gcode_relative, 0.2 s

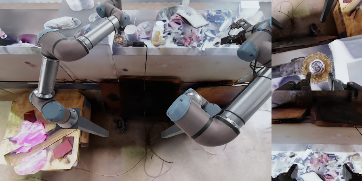R 373 -562 419, 46 0 -89, -1 100 0, 87. L 697 137 166, -3 5 -100, 21 98 4, 36. Camera -203 -17 1087, 37 0 -93, 1 -100 0

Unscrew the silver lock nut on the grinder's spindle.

T2 G91 G1 X0.0 Y0.3 Z1.2 A0.0 B0.0 C0.0 S36.4
